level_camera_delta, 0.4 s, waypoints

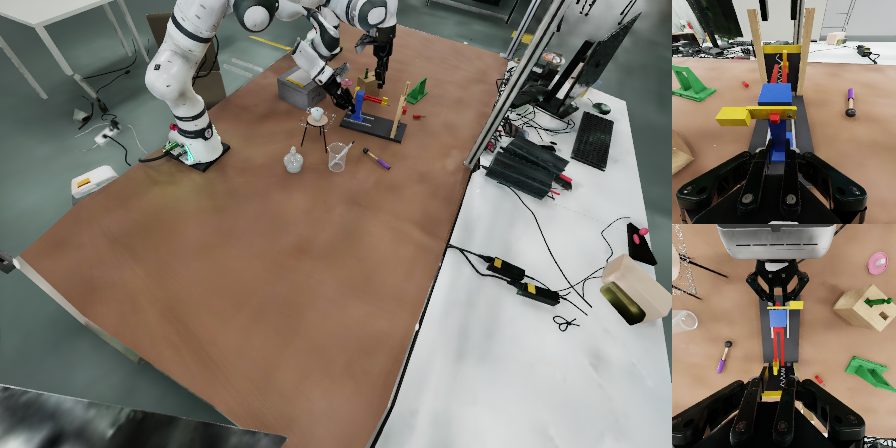R 233 662 1194, 14 99 -5, 34 0 94, 30. L 136 813 1230, 75 60 -27, -33 0 -94, 22. Camera 876, 5 81 58, 100 -7 0

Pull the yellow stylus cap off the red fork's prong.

R501500500500500500499 L484502506500501500478
